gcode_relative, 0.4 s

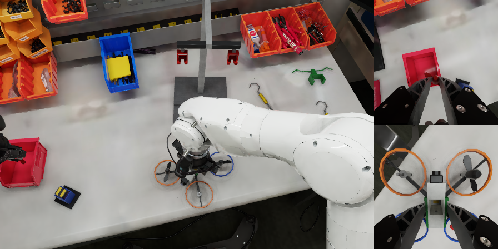R 396 -10 48, 1 0 -100, 74 67 0, 39. L 497 475 138, 21 -13 -97, -37 -93 4, 14. Camera 85 87 916, 46 -10 -88, -22 -98 0

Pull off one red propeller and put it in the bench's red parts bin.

T1 G91 G1 X0.8 Y0.9 Z-0.1 A0.0 B0.2 C5.6 S0.0
T2 G91 G1 X10.4 Y25.7 Z-10.0 A1.3 B1.1 C4.3 S0.0
